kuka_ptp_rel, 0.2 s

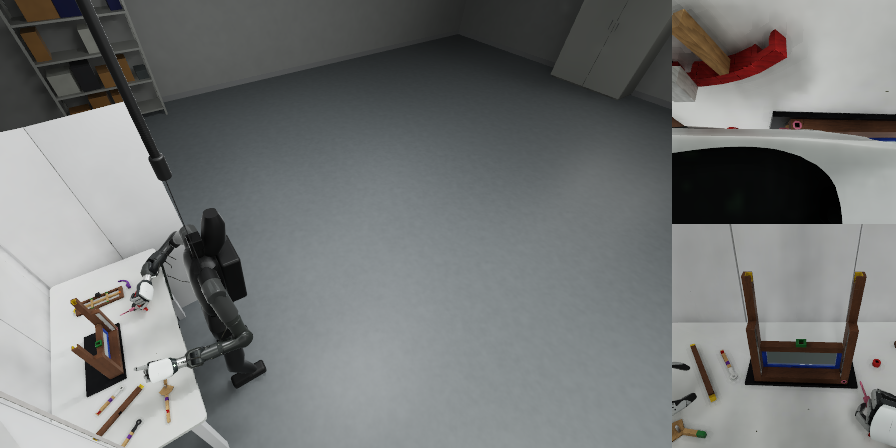R joints -14 -50 39 -9 -117 -6 -32, 417 -158 72, 73 11 -67, -12 99 4, 14, tips -58 135 171, -52 172 165, -41 122 106, -58 127 97, -85 124 93. L joints 11 19 10 -23 33 -5 -3, 403 265 170, 66 -61 -44, 69 25 68, 52, tips -5 116 188, -5 188 182, 5 124 115, 24 130 113, 45 130 116. Camera -29 1224 1692, -37 -59 -72, -84 53 0

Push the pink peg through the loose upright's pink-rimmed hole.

R: PTP_REL {A1 -0.37, A2 3.66, A3 1.21, A4 0.23, A5 -1.92, A6 -0.75, A7 5.33}
R: GRIP(0.0)
L: GRIP(49.7)
